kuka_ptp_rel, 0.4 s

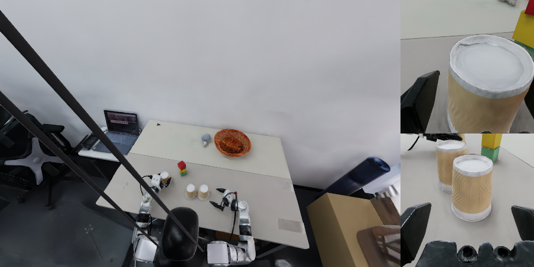R joints -14 -48 -6 -1 34 16 65, 289 -142 68, 44 86 -27, 89 -46 -1, 81. L joints -25 26 5 0 -23 33 -16, 407 175 51, 92 -29 -27, -30 -95 1, 73. Camera -91 -56 980, 70 2 -72, 5 -100 2

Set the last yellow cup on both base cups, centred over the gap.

R: PTP_REL {A1 -0.06, A2 0.06, A3 0.16, A4 -0.09, A5 -0.06, A6 0.09, A7 -0.21}
R: GRIP(82.0)
L: PTP_REL {A1 -0.06, A2 0.04, A3 0.03, A4 0.23, A5 0.03, A6 -0.19, A7 -0.12}
L: GRIP(71.6)
